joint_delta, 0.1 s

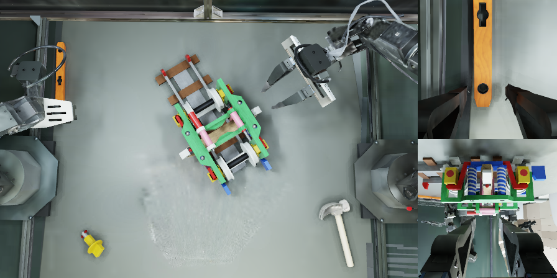R joints -58 2 32 65 72 -120, 172 -136 160, -45 74 -50, -85 -52 0, 35. L joints 49 -23 69 20 33 -60, 162 371 20, 27 0 -96, 5 -100 1, 40. Camera -4 0 845, 13 -1 -99, 1 -100 1

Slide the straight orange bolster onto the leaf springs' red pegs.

R500500500500500500502 L501498512502497499501
